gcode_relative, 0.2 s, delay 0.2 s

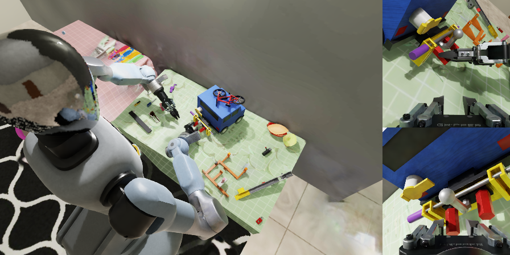R 539 65 44, 78 32 -54, -13 -76 -64, 31. L 499 170 65, -8 -85 -53, -79 -27 55, 27. Camera -15 -393 1122, 41 36 -84, 67 -75 0

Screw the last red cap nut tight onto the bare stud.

T1 G91 G1 X-0.5 Y1.4 Z0.2 A-7.7 B1.6 C-0.1 S32.0
T2 G91 G1 X0.0 Y0.0 Z0.0 A0.0 B0.0 C0.0 S26.7
